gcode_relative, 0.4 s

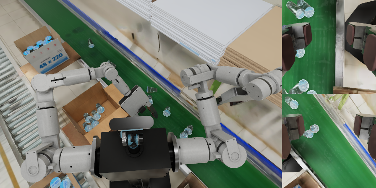R 260 -511 439, 30 -1 -95, -3 -100 0, 101. L 270 -107 249, -23 -46 -86, -60 76 -25, 78. Camera -196 -26 1313, 54 -2 -84, -7 -100 -2

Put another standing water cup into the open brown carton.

T2 G91 G1 X-14.8 Y-138.3 Z-45.1 A-0.8 B12.6 C21.0 S77.3
